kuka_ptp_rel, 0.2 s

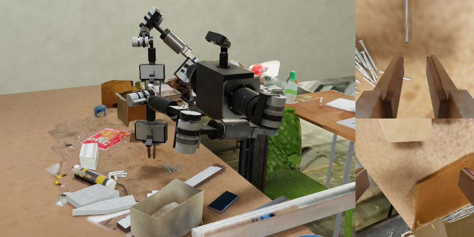R joints 45 63 -17 -109 129 84 7, 289 -307 229, -1 0 -100, 92 -40 -1, 73. L joints -11 79 5 -85 78 -86 50, 440 173 70, -1 -3 -100, 84 -55 1, 18. Camera 857 1677 822, -32 -88 -34, -94 34 0

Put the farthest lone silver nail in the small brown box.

R: GRIP(74.0)
L: PTP_REL {A1 1.38, A2 -1.89, A3 1.34, A4 -1.22, A5 2.15, A6 0.63, A7 2.94}
L: GRIP(17.6)
